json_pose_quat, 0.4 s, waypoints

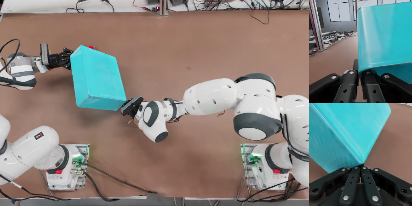R 308 221 58, 67 57 -48, 65 -76 0, 1. L 541 466 154, 22 -98 -1, -98 -22 -4, 5. Camera -49 35 1036, 33 2 -94, 0 -100 -2
{"right": {"position": [0.308, 0.221, 0.058], "rotation": [0.178, -0.806, -0.299, -0.479], "gripper": 0.001}, "left": {"position": [0.541, 0.466, 0.154], "rotation": [0.429, 0.544, -0.457, 0.558], "gripper": 0.005}}

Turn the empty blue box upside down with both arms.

{"right": {"position": [0.307, 0.224, 0.058], "rotation": [0.179, -0.803, -0.297, -0.484], "gripper": 0.000}, "left": {"position": [0.540, 0.464, 0.153], "rotation": [0.436, 0.526, -0.458, 0.569], "gripper": 0.028}}
